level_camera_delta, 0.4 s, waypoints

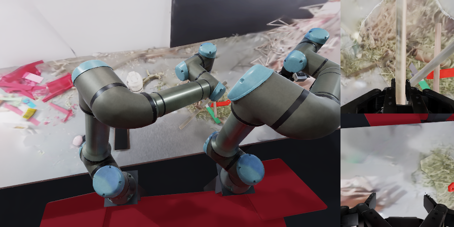R 562 780 601, 0 100 0, -100 0 -8, 88. L 146 848 606, -1 100 0, 100 1 -6, 19. Camera 982, -1 87 49, 100 2 0

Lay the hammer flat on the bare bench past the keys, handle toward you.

R500500500500500500500 L499487500500500500481
